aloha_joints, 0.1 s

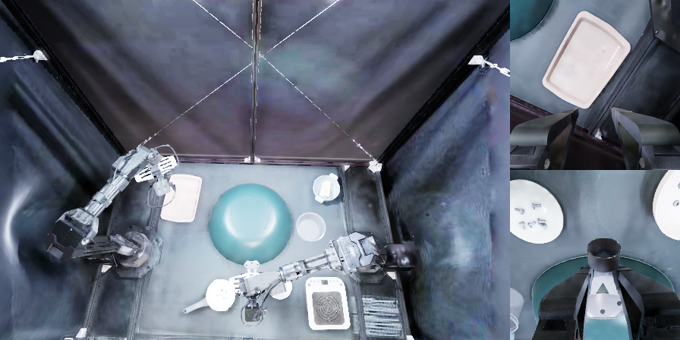R joints 17 27 -18 -7 83 -75, -110 -9 110, 14 -3 -99, -6 100 -4, 19. L joints 63 -17 22 0 84 123, 244 350 207, 2 0 -100, -48 88 -1, 36. Camera -213 4 1236, 44 -1 -90, 2 -100 2
[1.095, -0.305, 0.385, 0.008, 1.460, 2.151, 0.57, 0.291, 0.476, -0.305, -0.130, 1.451, -1.311, 0.29]

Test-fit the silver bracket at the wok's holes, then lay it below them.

[1.095, -0.305, 0.385, 0.008, 1.460, 2.151, 0.57, 0.315, 0.505, -0.242, -0.139, 1.337, -1.266, 0.00]
